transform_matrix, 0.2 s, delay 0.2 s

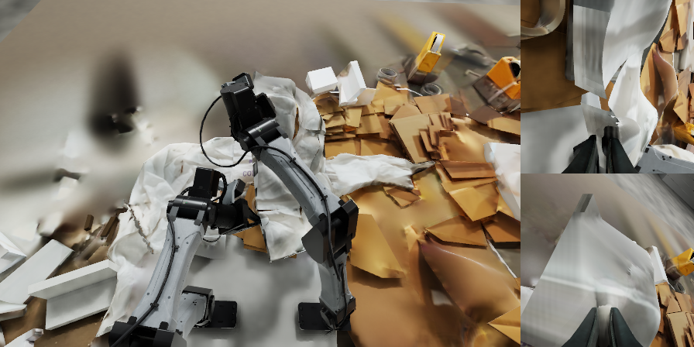R 501 34 386, 92 -22 -32, 1 -81 59, 9. L 204 41 235, 18 -75 -64, 1 -65 76, 9. Camera -93 41 916, 55 -1 -83, 2 -100 2
right matrix: 0.393 0.012 0.919 0.501 0.546 -0.808 -0.223 0.034 0.740 0.589 -0.324 0.386; gripper: 0.009
left matrix: 0.984 0.007 0.180 0.204 0.141 -0.650 -0.747 0.041 0.112 0.760 -0.640 0.235; gripper: 0.009

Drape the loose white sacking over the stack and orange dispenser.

right matrix: 0.397 0.011 0.918 0.501 0.544 -0.808 -0.226 0.035 0.739 0.589 -0.327 0.384; gripper: 0.000
left matrix: 0.984 0.009 0.177 0.203 0.141 -0.650 -0.747 0.041 0.109 0.760 -0.641 0.235; gripper: 0.000
